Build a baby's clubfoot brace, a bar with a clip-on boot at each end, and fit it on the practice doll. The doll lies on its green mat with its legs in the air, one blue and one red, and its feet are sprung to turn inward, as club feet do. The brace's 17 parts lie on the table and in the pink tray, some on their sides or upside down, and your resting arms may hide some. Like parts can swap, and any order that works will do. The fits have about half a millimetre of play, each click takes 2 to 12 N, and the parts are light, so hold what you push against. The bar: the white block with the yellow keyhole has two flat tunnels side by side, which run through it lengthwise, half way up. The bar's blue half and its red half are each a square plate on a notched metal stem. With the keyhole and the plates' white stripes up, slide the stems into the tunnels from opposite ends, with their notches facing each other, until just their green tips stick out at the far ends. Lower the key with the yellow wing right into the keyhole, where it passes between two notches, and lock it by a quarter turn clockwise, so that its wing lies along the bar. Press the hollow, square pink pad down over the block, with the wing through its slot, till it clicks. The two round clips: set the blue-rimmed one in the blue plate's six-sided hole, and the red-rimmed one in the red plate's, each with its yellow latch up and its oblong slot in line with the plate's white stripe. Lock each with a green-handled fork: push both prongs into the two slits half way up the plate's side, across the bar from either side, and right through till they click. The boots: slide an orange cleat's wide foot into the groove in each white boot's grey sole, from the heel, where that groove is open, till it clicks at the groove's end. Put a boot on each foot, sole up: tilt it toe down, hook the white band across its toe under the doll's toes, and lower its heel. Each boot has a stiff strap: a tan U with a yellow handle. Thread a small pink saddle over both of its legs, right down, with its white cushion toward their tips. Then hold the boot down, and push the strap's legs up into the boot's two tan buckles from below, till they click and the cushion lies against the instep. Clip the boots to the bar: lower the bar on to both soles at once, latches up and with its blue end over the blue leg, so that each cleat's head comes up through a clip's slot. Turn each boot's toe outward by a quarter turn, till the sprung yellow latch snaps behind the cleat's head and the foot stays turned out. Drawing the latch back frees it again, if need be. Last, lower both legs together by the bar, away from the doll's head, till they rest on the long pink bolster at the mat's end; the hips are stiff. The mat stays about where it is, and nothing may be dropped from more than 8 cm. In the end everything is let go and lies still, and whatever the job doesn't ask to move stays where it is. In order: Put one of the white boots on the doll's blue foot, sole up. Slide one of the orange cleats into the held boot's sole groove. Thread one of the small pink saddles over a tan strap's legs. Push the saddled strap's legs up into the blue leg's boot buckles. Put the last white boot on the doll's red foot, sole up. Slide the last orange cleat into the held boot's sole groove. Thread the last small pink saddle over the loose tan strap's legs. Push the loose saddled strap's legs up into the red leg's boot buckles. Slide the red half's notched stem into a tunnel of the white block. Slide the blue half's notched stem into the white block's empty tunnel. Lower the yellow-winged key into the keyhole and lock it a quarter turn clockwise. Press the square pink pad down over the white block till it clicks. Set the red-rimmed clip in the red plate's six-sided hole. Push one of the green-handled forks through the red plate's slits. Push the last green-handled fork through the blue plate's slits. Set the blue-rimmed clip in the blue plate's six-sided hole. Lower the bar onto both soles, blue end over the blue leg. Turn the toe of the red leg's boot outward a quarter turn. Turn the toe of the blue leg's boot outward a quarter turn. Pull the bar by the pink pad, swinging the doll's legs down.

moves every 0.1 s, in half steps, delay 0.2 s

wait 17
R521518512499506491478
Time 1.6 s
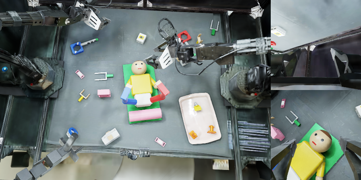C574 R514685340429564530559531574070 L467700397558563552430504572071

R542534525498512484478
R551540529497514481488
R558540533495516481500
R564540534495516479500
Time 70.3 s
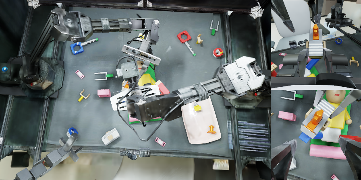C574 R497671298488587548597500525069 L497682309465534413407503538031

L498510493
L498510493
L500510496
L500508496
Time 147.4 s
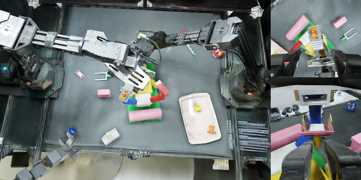C574 R496705306460519411409502541011 L496672304509600502421506561070

R500492500
R500492500
R500492500
R498492499
R500494500
R500494500
R500494500
R499494502
R500494500
R498494499
R500494500
R500494500
R499494502
R499494502
R497494492 L499498502500500500460
R493492484499498502490 L499498502500500500460
R491492479 L500498500500500500460
R490494477 L500500500500500500463
R491496479499500502490 L500520500502500501475
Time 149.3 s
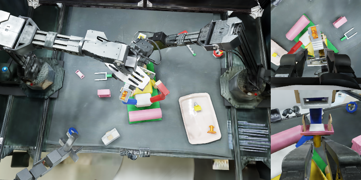C574 R495704304460519410409502541011 L496672304509600502421506561032

R488496480 L501536498503500499493
R491496490 L496536499
R495498496 L494536498
R495498502 L493538495
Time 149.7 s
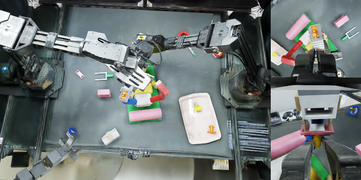C574 R494704300461518410408501540011 L497675304510599502421507561000

R495498502 L491536495
R495498502 L491528496
R497498503 L493524497
R497500503 L493522497
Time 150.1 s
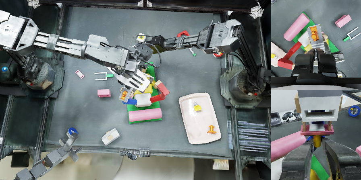C574 R494704300461518410408501540011 L497680304510599502421507561000

R497498503 L493522497
R497498503 L493522497
R497500503 L493524497
L492526499
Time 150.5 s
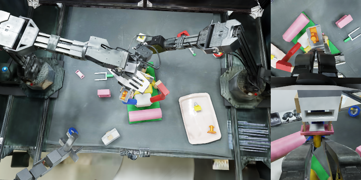C574 R494704300461518410408501540011 L497682304511599502421507561000

L490526498
L489524500502498507500
R495498502 L489524500502498507500
R497498503 L489524500502498507500
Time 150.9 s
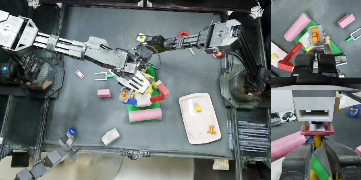C574 R494704300461518410408501540011 L498682304513599502421509561000

L489524500502498507500
L487524499502498507500
L489524500502500507500
L487524499502500507500
L487524499503500508500
L487522499502500507500
L487526501502498507500
L489524500502498507500
L487524499501500509500
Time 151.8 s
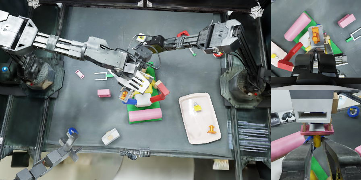C574 R493703300460518410409501540011 L498682304513599502421509561000

L489522502502500507500
L487524501503500510500
L489524500501498509500
R500498496496508500490 L487524499502500507500
R498494493492516503490 L487524499502500507500
R503496493493512502490 L487524499503500510500
R505492491 L487522499501500509500
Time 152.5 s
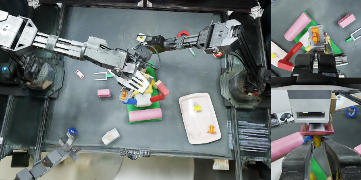C574 R493704300458516411410501543011 L498682304513599502421510561000

R505492491 L487524499501500509500
R505492493 L489524500502500507500
R505492493 L489524500502498507500
R505492491 L487524499503498510500
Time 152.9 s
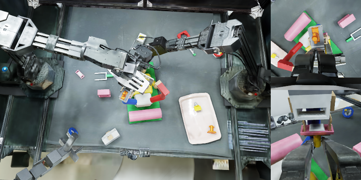C574 R493704300454514412412502547011 L498682304513599502421509560000

R507492494 L489524502501500509500
R505492493 L489524502502500507500
R507492494 L489524500502500507500
R505494491 L489524500502500507500
R507492494 L489522500502500507500
R507492494 L489524500501500509500
R507494494 L487524499501500509500
R505494493 L487524499501500509500
R505492491 L489524500502500507500
R507492494 L489524500502500507500
R505492493 L489524500502500507500
R505492491 L487524499501500509500
R505492491 L489524500501500509500
R507494492 L487524499501500509500
R507492494 L489524500502500507500
R505494493 L487524499501500509500
R504494495 L489524500502500507500
R504496495 L487524499501500509500
R504496495 L487524499501500509500
R504496495 L487524501503500510500
R503496497 L487524499502500507500
R504496495 L489524500502500507500
R505494493 L489524500502500507500
R506492490 L489524500501500509500
R505492493 L489522500502500507500
R505494493 L487524499503500510500
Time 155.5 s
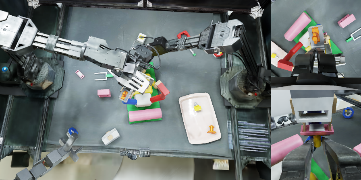C574 R493703300454514412412502547011 L498682304513599502421509560000

R506496496 L487524499503500510500
R504496495 L489524502502498507500
R504496495 L489524500502500507500
R504496495 L489524500502500507500
R504496495 L489522500502500507500
R504496495 L490524498501500509500
R504496495 L489522500502500507500
R504496495 L487524499502500507500
R502496494 L487524499501500509500
L487524499501500509500
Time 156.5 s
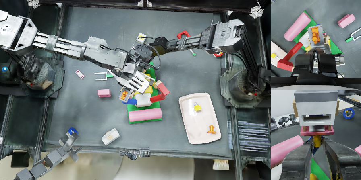C574 R493702299454514412412502547011 L498682304513599502421509560000

L487524499501500509500
R503500497 L487524499501500509500
L489524500502500507500
R501500496 L487524499501500509500
L489524500501498509500
L487524501501500509500
L487524499501500509500
R501498498 L489524500502500507500
R501496498 L489524500502500507500
R499494497 L489524500501498509500
R499494497 L489524500501500509500
R499492497 L487524499501500509500
R498490499 L489524500502500507500
